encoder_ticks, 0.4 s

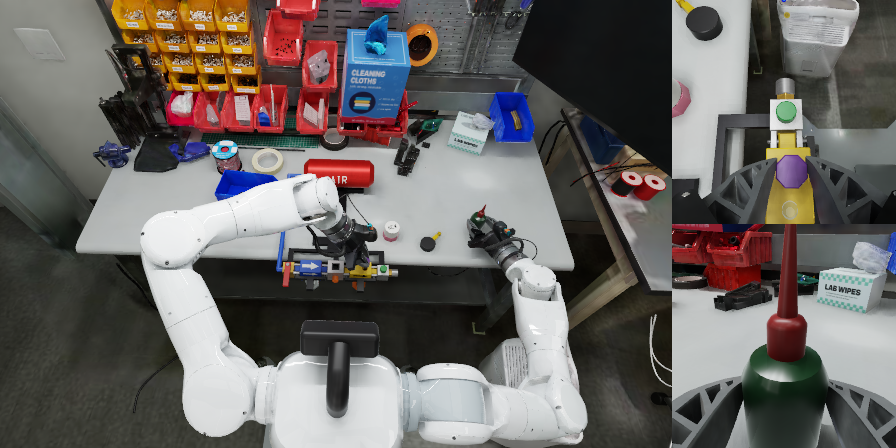R joints 94 31 -95 -77 51 5 29, 592 -412 45, 91 33 -25, 34 -94 0, 44. L joints -29 -61 27 -96 -78 38 -42, 397 -63 92, 0 -47 -88, -100 0 0, 20. Camera -143 2 1061, 56 2 -83, 5 -100 1
3119,2404,971,1171,2630,2107,2381,44,1721,1356,2357,955,1163,2476,1572,20

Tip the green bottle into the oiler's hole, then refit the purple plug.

3124,2414,962,1185,2622,2096,2385,0,1729,1348,2361,965,1167,2474,1568,0
